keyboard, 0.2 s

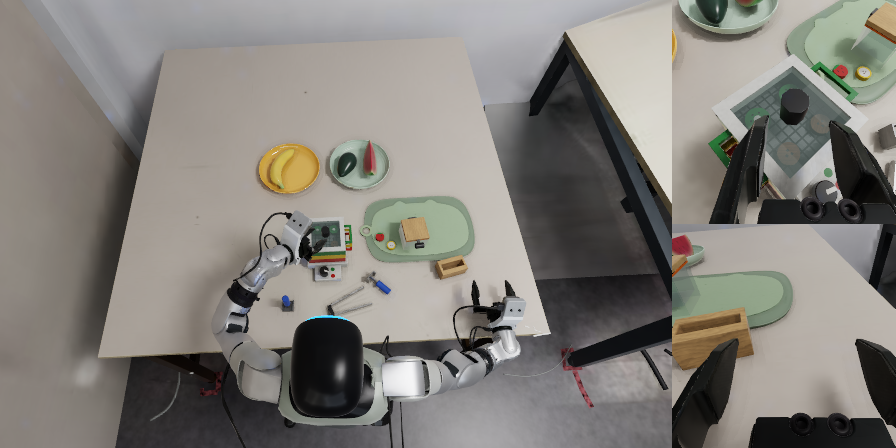R 404 1039 366, -2 7 100, 100 6 1, 82. L -58 954 471, 60 49 63, 73 -1 -68, 42. Camera 1095, -1 88 47, 100 1 0

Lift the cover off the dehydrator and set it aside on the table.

L> d4 f6 w6 x1
